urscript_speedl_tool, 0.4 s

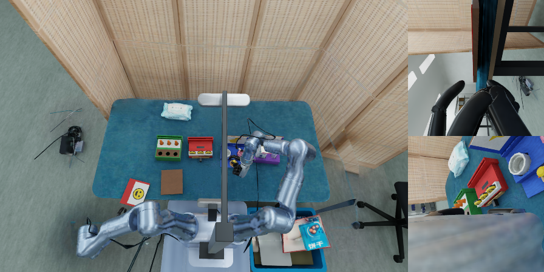R 149 1169 471, -56 48 68, 41 87 -28, 32, tips -8 96 116, -25 121 141, -25 80 84, -39 82 69, -57 80 62. L -443 1364 257, -27 1 96, 1 100 -1, 34, tips 27 92 117, 56 119 141, 46 80 85, 53 84 62, 67 80 48. Camera 1366, 0 88 47, 100 0 0

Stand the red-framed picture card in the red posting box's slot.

speedl(in_tool([0.000, 0.001, 0.000, 0.00, 0.00, 0.00]), a=5) # right
rq_move(179) # right
set_thumb([0.000, 0.000, 0.000]) # right
set_index([0.000, 0.000, 0.000]) # right
set_middle([0.000, 0.000, 0.000]) # right
set_ring([0.000, 0.000, 0.000]) # right
set_little([0.000, 0.000, 0.000]) # right
speedl(in_tool([0.001, 0.002, 0.028, 0.01, 0.01, 0.02]), a=5) # left
rq_move(174) # left
set_thumb([0.000, 0.000, 0.000]) # left
set_index([0.000, 0.000, 0.000]) # left
set_middle([0.000, 0.000, 0.000]) # left
set_ring([0.000, 0.000, 0.000]) # left
set_little([0.000, 0.000, 0.000]) # left
